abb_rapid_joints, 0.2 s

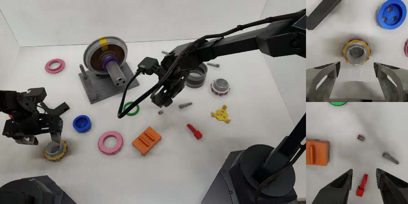R joints 34 8 36 -5 42 -6, 282 -110 121, 9 2 -100, 70 -71 5, 32. L joints -1 -6 59 0 37 1, 208 284 92, -1 0 -100, -6 -100 0, 64. Camera -119 -3 715, 56 -8 -83, -15 -99 -1
T_ROB_R: MoveAbsJ [33.7,7.8,35.6,-5.3,41.9,-6.4], vmax, fine, tool0;
T_ROB_R: g_MoveTo 32.5;
T_ROB_L: MoveAbsJ [-1.3,-5.9,59.0,0.0,36.8,0.9], vmax, fine, tool0;
T_ROB_L: g_MoveTo 63.6;

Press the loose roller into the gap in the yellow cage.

T_ROB_R: MoveAbsJ [31.9,14.8,31.2,-1.4,41.4,-0.4], vmax, fine, tool0;
T_ROB_R: g_MoveTo 32.4;
T_ROB_L: g_MoveTo 64.4;
